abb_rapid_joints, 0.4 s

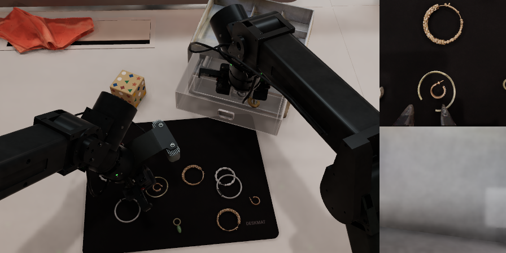R joints 23 135 128 -62 14 34, 513 -127 92, 40 -9 -91, -23 -97 0, 28. L joints -28 104 69 -32 12 33, 338 68 50, 21 -37 -91, -90 -44 -2, 24. Camera 0 -13 713, 56 -1 -83, -2 -100 -1
T_ROB_R: MoveAbsJ [23.4,135.5,128.4,-61.8,14.3,33.6], vmax, fine, tool0;
T_ROB_R: g_MoveTo 27.7;
T_ROB_L: MoveAbsJ [-28.0,104.2,69.4,-32.1,11.5,32.6], vmax, fine, tool0;
T_ROB_L: g_MoveTo 24.4;

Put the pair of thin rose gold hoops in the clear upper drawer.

T_ROB_R: MoveAbsJ [24.5,129.0,125.7,-65.1,14.3,32.9], vmax, fine, tool0;
T_ROB_R: g_MoveTo 25.4;
T_ROB_L: MoveAbsJ [-28.4,104.7,68.1,-30.7,12.7,33.8], vmax, fine, tool0;
T_ROB_L: g_MoveTo 24.3;
